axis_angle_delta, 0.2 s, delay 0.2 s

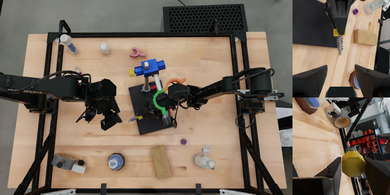R -54 24 122, -41 89 -18, 21 29 93, 26. L -60 108 158, -34 -52 -78, -82 -24 52, 46. Camera -160 -3 949, 21 1 -98, 0 -100 -1

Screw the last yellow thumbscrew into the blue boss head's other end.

right position: 2.8 -4.3 0.9; rotation: 0.41 -0.88 0.24 14.6; gripper: 0.0
left rotation: -0.82 -0.28 0.49 0.1; gripper: 4.7
